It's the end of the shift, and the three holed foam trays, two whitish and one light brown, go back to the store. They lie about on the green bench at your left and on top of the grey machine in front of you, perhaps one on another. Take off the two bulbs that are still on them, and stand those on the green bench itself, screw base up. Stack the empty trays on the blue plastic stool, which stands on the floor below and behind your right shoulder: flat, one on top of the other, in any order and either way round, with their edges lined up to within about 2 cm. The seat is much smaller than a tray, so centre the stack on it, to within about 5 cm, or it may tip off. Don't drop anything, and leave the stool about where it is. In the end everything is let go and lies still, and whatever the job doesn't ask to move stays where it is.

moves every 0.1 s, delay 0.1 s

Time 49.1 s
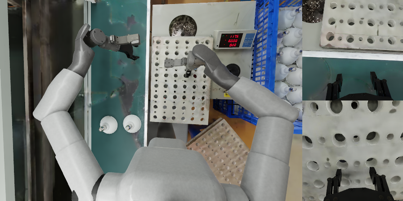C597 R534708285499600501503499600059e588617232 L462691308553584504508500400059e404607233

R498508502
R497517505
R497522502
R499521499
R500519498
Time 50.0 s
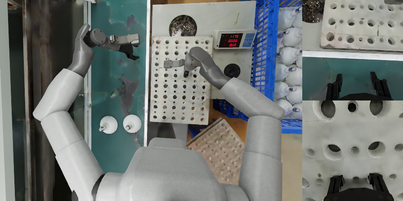C597 R533720286498600501504499600045e583622232 L462691308553584504508500400059e404607233

R501499500500500500460
R500499500500500500460
R500499500500500500460
R500493500
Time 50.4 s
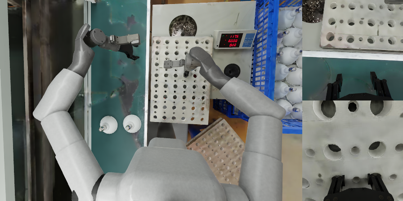C597 R533720286499600501504499600042e583621232 L462691308553584504508500400059e404607233

R500487500
R500479499
R500474498
R500476498
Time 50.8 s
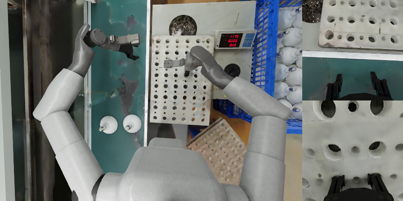C597 R534714286499600501504499600042e585619233 L462691308553584504508500400059e404607233

R499480498
R499489498
R499496499e501493503
Re500494502
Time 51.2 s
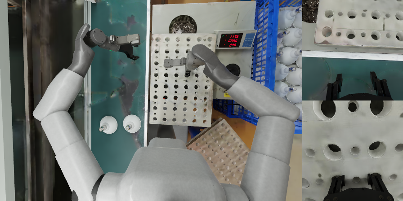C597 R533708285499600501504499600042e588616233 L462691308553584504508500400059e404607233

R501498501
hold
hold
hold
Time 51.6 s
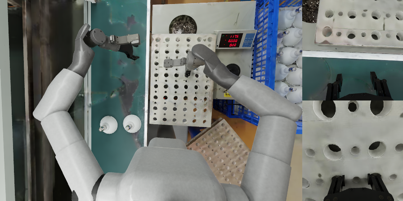C597 R533708285499600501503499600042e588614234 L462691308553584504508500400059e404607233

hold
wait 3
R504492501506497498490
R508484503511494496490
R530479503514490496490
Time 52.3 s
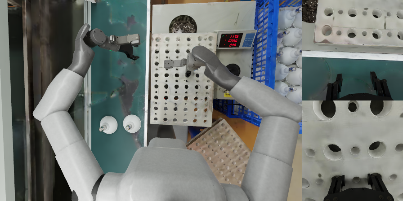C597 R535706285501600506501494600042e592613232 L462691308553584504508500400059e404607233

R549478502515489496490
R564489490510492496490
R561498477503494498490
R553508461499496500490
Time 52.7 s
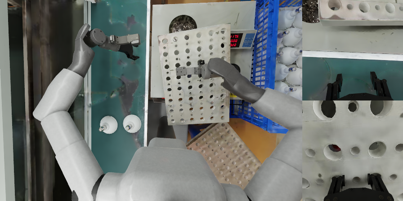C597 R553700284503597523488478597042e608607222 L462691308553584504508500400059e404607233

R545512450498497500490
R534517439496497500490
R529517437496497501490
R523517435497497501490
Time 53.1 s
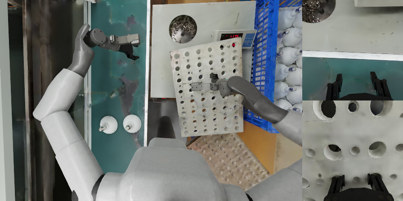C597 R570704264502598520483480597042e622603205 L462691308553584504508500400059e404607233

R522518433497498501490
R520518431497498501490
R521518431498498500490
R520517431499498500490
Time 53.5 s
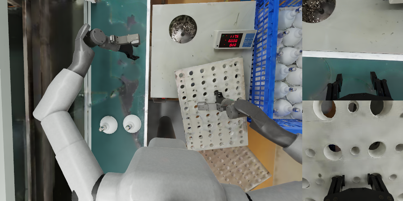C597 R579710240500598519481482596042e629598188 L462691308553584504508500400059e404607233

R519517430499498500490
R519516429499497500490
R519516428499497500490
R519515426498497499490
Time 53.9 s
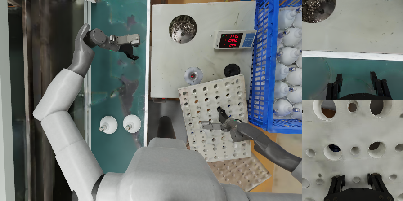C597 R586716215499598521477479595042e631591174 L462691308553584504508500400059e404607233

R518513426498496499490
R517511426497494499490
R518510425496493498490
R519511425494491498490
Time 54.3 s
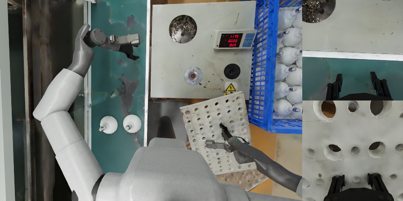C597 R593721188499598521470480593042e631586169 L462691308553584504508500400059e404607233

R521513426493489498490
R525517429492488498490
R527520432492487499490
R530524436491486499490
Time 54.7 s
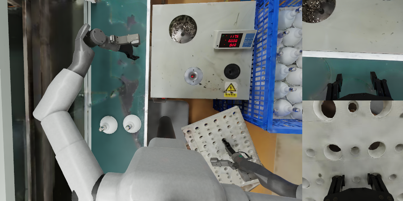C597 R601727162499599513456487589042e631588170 L462691308553584504508500400059e404607233

R532528438491485499490
R527530448492487500490
R524531454493489500490e494534498
R516529469495493500490e494530494
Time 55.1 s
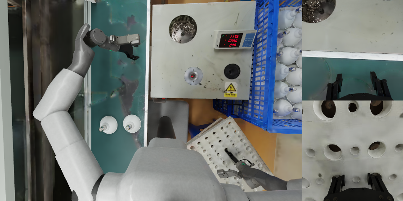C597 R612738142498600504440496580042e630600174 L462691308553584504508500400059e404607233

R511526476496496499490
R503523487498498500490
R501520494
R500515495
